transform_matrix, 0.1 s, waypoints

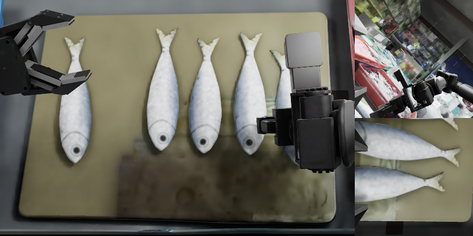R 386 -107 861, 34 3 -94, 9 -100 0, 73. L 434 204 1051, 14 -99 10, -72 -17 -68, 73. Camera 153 -2 1624, 30 11 -95, 3 -99 -10
right matrix: 0.938 0.085 0.335 0.386 0.079 -0.996 0.032 -0.107 0.337 -0.004 -0.942 0.861; gripper: 0.073
left matrix: -0.685 -0.716 0.137 0.434 -0.023 -0.167 -0.986 0.204 0.728 -0.678 0.098 1.051; gripper: 0.073

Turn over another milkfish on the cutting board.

right matrix: 0.934 0.073 0.350 0.385 0.067 -0.997 0.027 -0.114 0.351 -0.002 -0.936 0.863
left matrix: -0.681 -0.720 0.134 0.434 -0.021 -0.165 -0.986 0.204 0.732 -0.674 0.097 1.051
